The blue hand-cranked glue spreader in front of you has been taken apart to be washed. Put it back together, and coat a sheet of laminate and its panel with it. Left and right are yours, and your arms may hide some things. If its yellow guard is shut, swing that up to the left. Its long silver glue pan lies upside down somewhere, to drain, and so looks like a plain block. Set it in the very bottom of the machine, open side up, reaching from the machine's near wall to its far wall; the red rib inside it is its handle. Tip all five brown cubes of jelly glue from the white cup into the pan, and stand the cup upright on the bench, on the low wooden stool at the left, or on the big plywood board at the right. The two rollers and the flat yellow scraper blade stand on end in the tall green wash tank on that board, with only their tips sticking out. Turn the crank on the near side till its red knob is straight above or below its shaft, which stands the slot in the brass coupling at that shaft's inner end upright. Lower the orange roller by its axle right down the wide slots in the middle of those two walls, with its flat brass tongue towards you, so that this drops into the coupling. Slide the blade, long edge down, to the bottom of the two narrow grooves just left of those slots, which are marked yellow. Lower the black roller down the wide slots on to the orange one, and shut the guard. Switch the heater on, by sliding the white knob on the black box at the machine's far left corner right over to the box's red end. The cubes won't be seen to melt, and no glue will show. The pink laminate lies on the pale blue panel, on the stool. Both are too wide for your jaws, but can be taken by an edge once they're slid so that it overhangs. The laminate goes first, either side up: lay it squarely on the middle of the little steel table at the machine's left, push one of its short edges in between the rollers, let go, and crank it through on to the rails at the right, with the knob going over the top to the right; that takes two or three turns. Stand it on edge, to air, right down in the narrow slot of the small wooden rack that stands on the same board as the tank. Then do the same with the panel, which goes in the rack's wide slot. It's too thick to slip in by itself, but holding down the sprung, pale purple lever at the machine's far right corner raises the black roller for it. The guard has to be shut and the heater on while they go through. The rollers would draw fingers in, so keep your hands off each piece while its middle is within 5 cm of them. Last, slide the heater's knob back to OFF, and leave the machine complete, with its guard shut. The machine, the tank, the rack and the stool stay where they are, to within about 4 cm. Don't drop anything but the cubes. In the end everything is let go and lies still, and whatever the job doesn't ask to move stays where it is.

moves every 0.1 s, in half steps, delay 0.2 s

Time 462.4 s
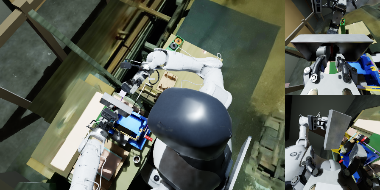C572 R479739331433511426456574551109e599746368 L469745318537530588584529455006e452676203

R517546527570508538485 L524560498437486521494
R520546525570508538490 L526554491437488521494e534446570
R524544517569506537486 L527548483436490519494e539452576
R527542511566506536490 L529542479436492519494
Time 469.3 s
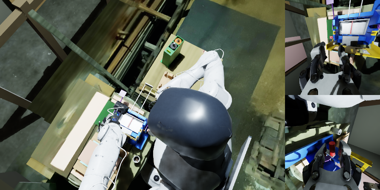C572 R519796286478563425470423444039e598735375 L458756295488587548582536456041e463658199

R524476630495526478500 L477560384516502479511
R528484638496530473500 L496568384515502474508
R524490636494536471500 L521568384513500471511
R520490631491544471500 L531562384511496470508
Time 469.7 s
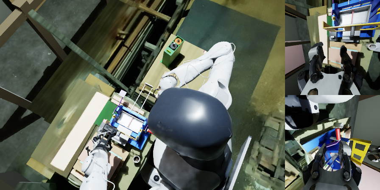C572 R524790308476562425450426455039e607718377 L452765272500580560584533457053e467674169

R512492625490556472500 L550560397520490468512e660750348
R507496619491566471500 L560560409530482465509e709768383
R510498613491570471500 L571572413545470463509e746720427
R515498612490570472500 L582592407551460458505e742636467
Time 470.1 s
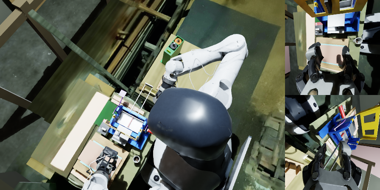C572 R525787333460562432425436486039e615702375 L460776253514572568589520460066e488701147

R517496613490570475500 L591598425550460464500e685564495
R519494614491572476500 L591594446547464472500
R523490616492572478500e510434474 L588594469543470480500
R526488616492572481500e507438474 L584598480539474484500
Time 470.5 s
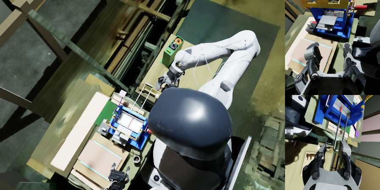C572 R527785355441566453419451533039e619689371 L476793239507539592599509489071e523727141

R531488617492572481496 L568590498531480487500
R534486617490572482500 L553582508524484491500
R538480619493572485500 L533558512517488496500
R539478620493572488500 L525542511512492495500
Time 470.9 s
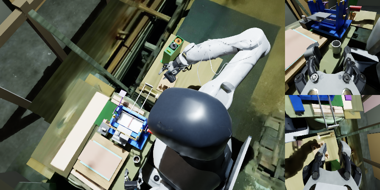C572 R532783379433572482443465574036e621679366 L490811237494517598600502505071e533736147

R542476621491574489500 L509520508506496498500
R543474622492574491500 L503506503
R547468620494574492500
R548466618492574494500
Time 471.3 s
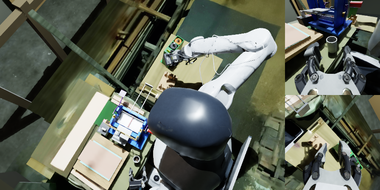C572 R540779404438578513487474596036e623674362 L493816238491512599600499509071e535742152

R550464614492572496500
R551462613492572496500
R554464606490574498500
R549466597490574503500
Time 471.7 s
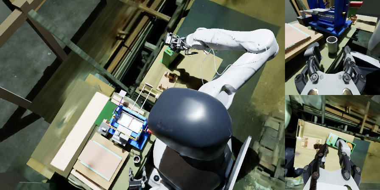C572 R551773428456582537539480590036e624673361 L493816238491512599600500509071e534742152

R540494571484570503500
R532520551476568502500
R520540528474558503500
R515546519478550502500
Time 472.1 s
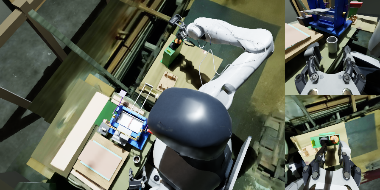C572 R561771443478587544580490560036e622678364 L493816238491512599600500509071e534742152

R509538508483536501500
R504526505488524502500
R501512504496512501500
R500504500
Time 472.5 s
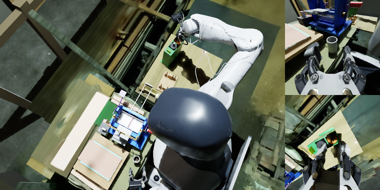C572 R564778446489592537593497536036e620686370 L493816238491512599600500509071e534742152

hold
hold
L500516510
L499530521
L497536534
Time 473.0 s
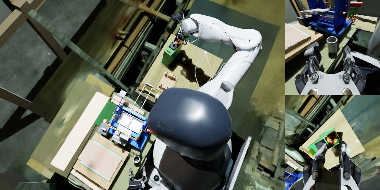C572 R564779446489592537594497534036e619687371 L493817239491512599600500509071e534744153

L495532541
L496520542
L495510541
L496506537
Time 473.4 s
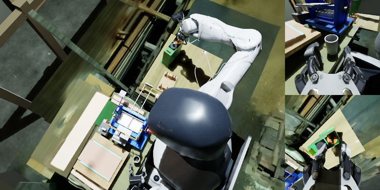C572 R564779446490592537594497534036e619687370 L492823246491512599600500509071e533749158

L498504535
L499502521500500500465
L499500508500500500465
L501500502500500500476
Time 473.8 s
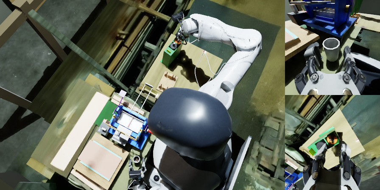C572 R564779446490592537594497534036e619687370 L492823252491512599600500509060e533752160

L501502502500500500490
L500502500500500500490
L500502500500500500491
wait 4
L501480502
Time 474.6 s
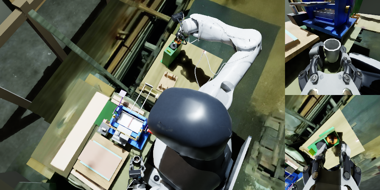C572 R564779446490592537594497534036e619687370 L492823252491511599600500509046e534751160

L500456500
L497420487499504506490
L496402473495508512490
L493386459491516520490
L491376451489520527490
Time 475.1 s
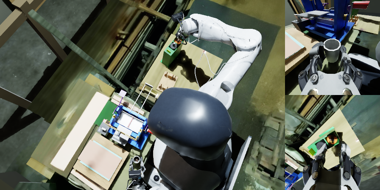C572 R564779446490592537594497534036e619687370 L491811250493513599600505507046e535742153

L481372461486528530490
L476370473483536530490
L469374500484548531490
L467382519483556532490
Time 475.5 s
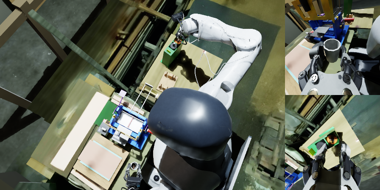C572 R564779446490592537594497534036e619687370 L487786242508523597596524486046e527725141

L466396546484558534490
L468404565487560534490
L479418582489552527490e310416540
L487428591488542523490e308366569
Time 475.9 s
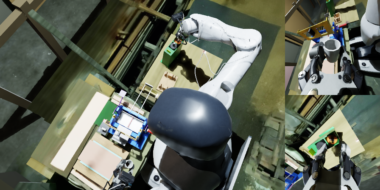C572 R564779446490592537594497534036e619687370 L481765249538539584576538447046e503710141

L506452601487530513490
L516464614489522506490
L521486617490514503490e385378656
L523494626493510501490e408404666
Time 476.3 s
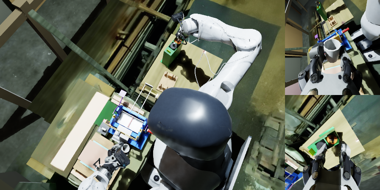C572 R564779446490592537594497534036e619687370 L480753271550549572559541431046e471690158

L523526616487506500490
L521542617490500498490
L522562596485504507490
L521570576480510517490
